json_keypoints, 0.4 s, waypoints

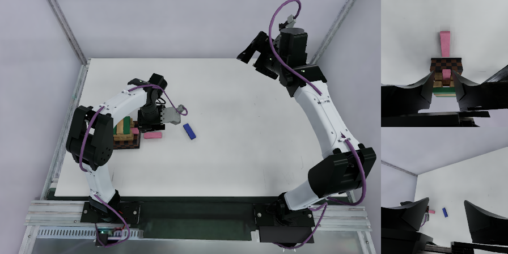R 444 -175 327, 84 29 -46, 0 -85 -53, 92. L 325 210 82, 4 0 -100, -100 -6 -4, 49. Camera -157 15 945, 49 1 -87, 2 -100 -1
{"right": {"points": [343.2, -209.1, 381.8, 444.4, -127.7, 356.5, 444.1, -222.2, 297.1]}, "left": {"points": [319.8, 210.0, 202.2, 290.9, 207.4, 80.8, 359.3, 211.7, 83.9]}}

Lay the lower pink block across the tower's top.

{"right": {"points": [343.1, -209.0, 381.8, 444.3, -127.5, 356.7, 444.1, -222.0, 297.3]}, "left": {"points": [316.5, 215.3, 187.5, 282.8, 214.0, 67.4, 350.9, 218.2, 67.6]}}
